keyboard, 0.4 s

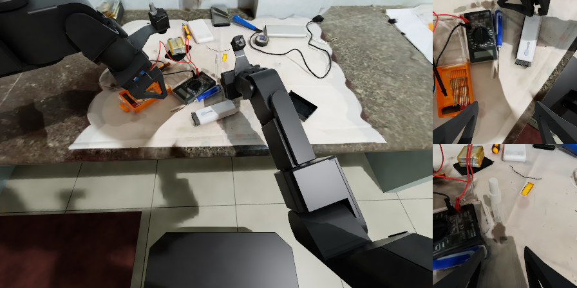R 42 398 449, -34 57 74, 91 1 41, 47. L -133 296 319, 34 91 25, 59 0 -81, 68. Base. Camera 438, 0 87 50, 100 0 0

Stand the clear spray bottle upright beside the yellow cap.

R> a10 r2 q1 x1
